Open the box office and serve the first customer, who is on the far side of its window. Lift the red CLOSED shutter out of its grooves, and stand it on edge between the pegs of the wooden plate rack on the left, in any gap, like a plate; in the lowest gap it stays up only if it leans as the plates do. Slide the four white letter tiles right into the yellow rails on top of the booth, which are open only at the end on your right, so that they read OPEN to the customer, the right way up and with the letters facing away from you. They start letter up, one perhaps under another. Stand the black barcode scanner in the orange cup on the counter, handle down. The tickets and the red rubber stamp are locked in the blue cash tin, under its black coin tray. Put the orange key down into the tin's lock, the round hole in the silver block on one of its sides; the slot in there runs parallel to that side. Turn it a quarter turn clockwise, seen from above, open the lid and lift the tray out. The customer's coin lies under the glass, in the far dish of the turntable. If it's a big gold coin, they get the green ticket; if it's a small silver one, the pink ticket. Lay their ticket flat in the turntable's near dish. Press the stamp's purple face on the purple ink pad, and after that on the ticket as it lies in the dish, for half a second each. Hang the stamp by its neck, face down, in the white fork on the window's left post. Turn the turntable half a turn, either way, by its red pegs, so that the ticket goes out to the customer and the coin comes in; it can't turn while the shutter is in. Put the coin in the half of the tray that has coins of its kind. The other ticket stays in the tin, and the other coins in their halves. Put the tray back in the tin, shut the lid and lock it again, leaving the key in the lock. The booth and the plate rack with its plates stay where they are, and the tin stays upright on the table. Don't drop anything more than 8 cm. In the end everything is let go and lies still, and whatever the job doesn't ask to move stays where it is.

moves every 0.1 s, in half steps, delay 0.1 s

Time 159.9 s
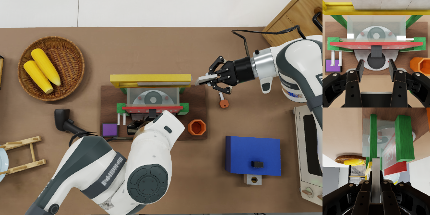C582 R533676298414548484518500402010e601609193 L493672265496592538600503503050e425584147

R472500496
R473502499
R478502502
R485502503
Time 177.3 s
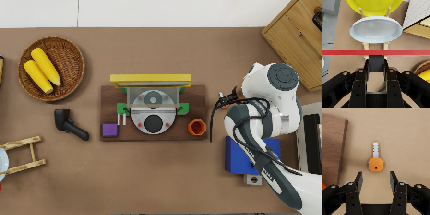C582 R568704286498600500596502527050e595596176 L361649230475597495474498597027e412582118

L493512508
L493512508
L492514510
L490512510501496503490
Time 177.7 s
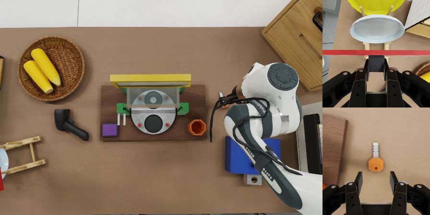C582 R568704286498600500596502527050e595596177 L361651229475597493473500596027e411581119

L490508510
L491502511
L493498512
L493494512
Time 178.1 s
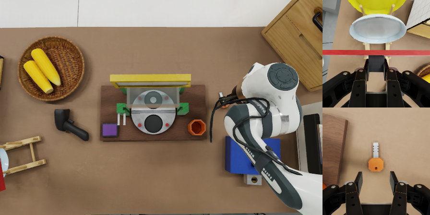C582 R568704286498600500596502527050e595596177 L361653229475597493472500596027e411581119

L493494512
L494494510
L495494509
L496494507
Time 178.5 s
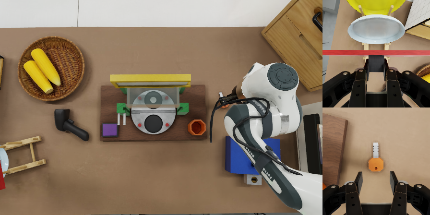C582 R568704286498600500596502527050e595596177 L360653230475596494472499596027e411581119

L499494506
L500496504
L501496503
hold
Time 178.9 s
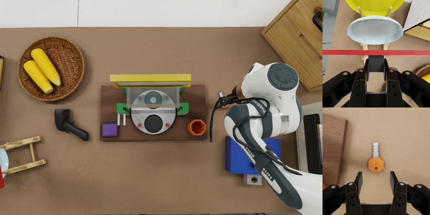C582 R568704286498600500596502527050e595596177 L360653231474596494472499596027e411581120

hold
L504500497
L502500497
L502500497
L502500497
L502500497
L502500497
L500500496
L500500496
L500500496
hold
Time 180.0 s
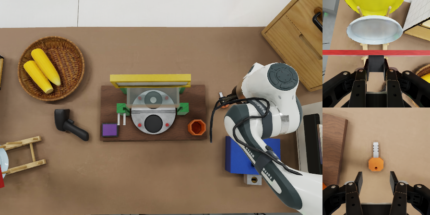C582 R568704286498600500596502527050e595596177 L360653231474596493472499596027e411581120

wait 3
L501518498
L499538497499500502490
L499560497
L499578497
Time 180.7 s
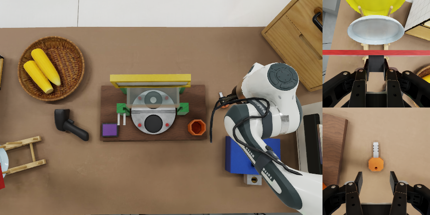C582 R568704286498600500596502527050e595596177 L360655230474596491471501596027e411581121

L496584503501500498490
L494584503505500496490
L489574503508500490490
L487566502510500487490
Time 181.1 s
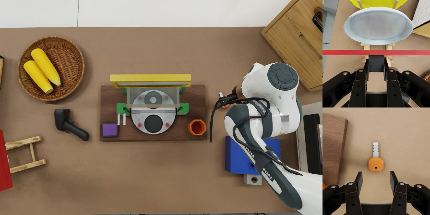C582 R568704286498600500596502527050e595596176 L360664230475596490471503596027e411581123

L492548502510502487490
L496542503510502483490
L500536504510504483490
L502536505510504483490
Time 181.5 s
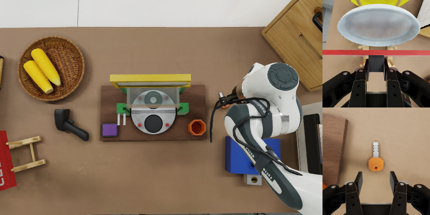C582 R568704286498600500596502527050e595596176 L357671229479597490470503595027e410581124

L502534505511504483490
L503534506510504485490
L503532506510504487490
L503532506510504487490
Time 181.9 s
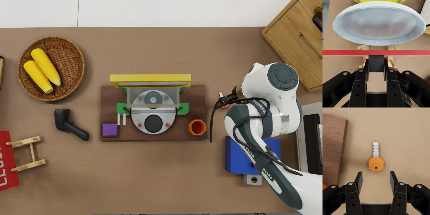C582 R568704286498600500596502527050e595596176 L357673228483598491470503595027e409581125

L504528509509504489490
L504522509509504491490
L505518507509504491490
L507514508508504493490
